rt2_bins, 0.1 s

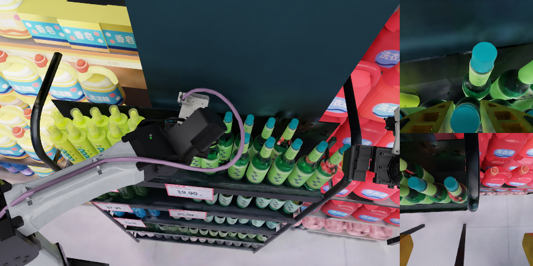R 271 -349 310, 49 0 -87, 2 -100 1, 94. L 348 25 218, 72 -4 -70, -8 -100 -3, 23. Camera 5 -40 842, 47 7 -88, 14 -99 0

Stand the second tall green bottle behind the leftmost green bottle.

0 128 128 128 128 128 128 0 128 128 128 128 128 128 255
